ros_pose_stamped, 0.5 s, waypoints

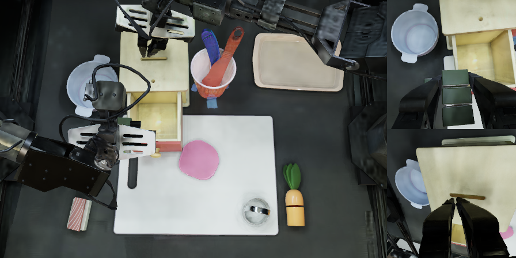R 170 94 137, -5 30 -95, -1 -95 -30, 0. L 7 136 135, 61 1 -80, -2 -100 -2, 37. Camera -192 -12 826, 27 1 -96, 1 -100 0
right_pose: {position: {x: 0.1703, y: 0.0943, z: 0.1372}, orientation: {x: -0.988, y: -0.001, z: 0.024, w: 0.151}}
right_gripper: {position: 0.0000}
left_pose: {position: {x: 0.0072, y: 0.1356, z: 0.1347}, orientation: {x: -0.947, y: 0.013, z: -0.320, w: 0.008}}
left_gripper: {position: 0.0368}

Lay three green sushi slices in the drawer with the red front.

right_pose: {position: {x: 0.2009, y: 0.0852, z: 0.1339}, orientation: {x: -0.989, y: -0.001, z: 0.009, w: 0.150}}
left_pose: {position: {x: 0.0549, y: 0.0821, z: 0.1356}, orientation: {x: -0.975, y: -0.002, z: -0.222, w: 0.008}}
left_gripper: {position: 0.0000}
